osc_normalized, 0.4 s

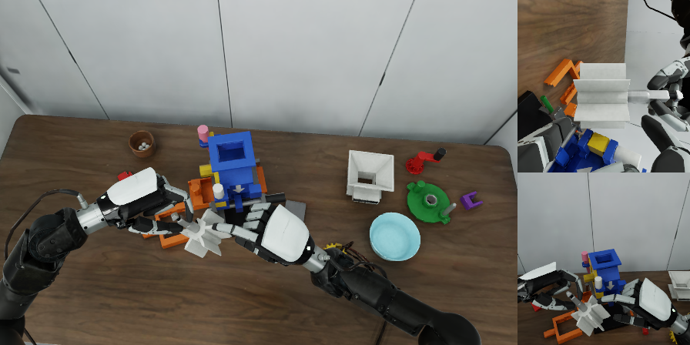R 342 23 216, 22 86 -47, 2 47 88, 69, tips -13 112 183, -9 200 178, -16 123 108, -30 128 112, -51 130 118. L 354 105 249, -37 -70 -61, 59 -69 43, 12, tips 43 145 166, 42 175 161, 39 129 100, 54 131 101, 76 130 103. Camera 102 -56 1005, 44 4 -90, 8 -100 0

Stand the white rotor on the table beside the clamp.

[-0.012, -0.055, 0.031, 0.005, 0.003, -0.001, -0.56, 0.000, 0.000, 0.000, 0.000, 0.000, 0.000, 0.000, 0.000, 0.000, 0.000, 0.000, 0.000, 0.000, 0.000, 0.000, 0.000, 0.000, 0.000, 0.000, 0.000, 0.000, 0.90, 0.000, 0.000, 0.000, 0.000, 0.000, 0.000, 0.000, 0.000, 0.000, 0.000, 0.000, 0.000, 0.000, 0.000, 0.000]
